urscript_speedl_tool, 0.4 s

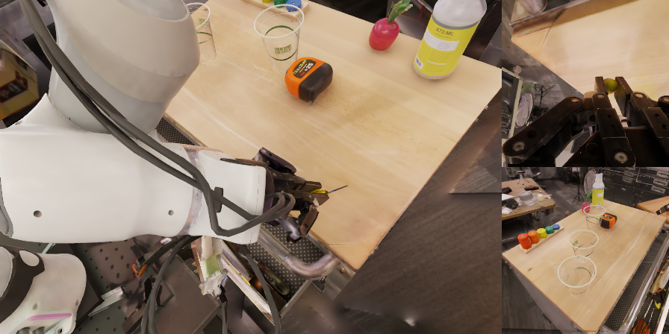R 15 388 159, 64 74 22, -35 3 94, 15. Camera 451, -18 86 47, 98 20 0

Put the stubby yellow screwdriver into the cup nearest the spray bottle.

speedl(in_tool([-0.070, 0.127, -0.048, 0.02, 0.37, 0.04]), a=5)
rq_move(255)
